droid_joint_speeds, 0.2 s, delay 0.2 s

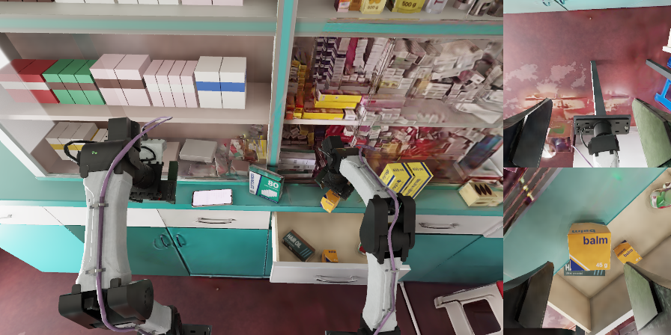R joints 9 125 111 -58 22 48, 475 -239 304, 33 -32 -89, -69 -72 1, 78. L joints 12 87 110 -88 6 11, 276 314 510, 44 -2 -90, -2 -100 1, 87. Camera -100 46 1067, 67 3 -75, 4 -100 0

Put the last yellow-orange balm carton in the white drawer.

[0.00, 0.00, 0.00, 0.00, -0.01, 0.00, 0.12, 0.00, 0.00, 0.00, 0.00, 0.00, 0.00, 0.00]
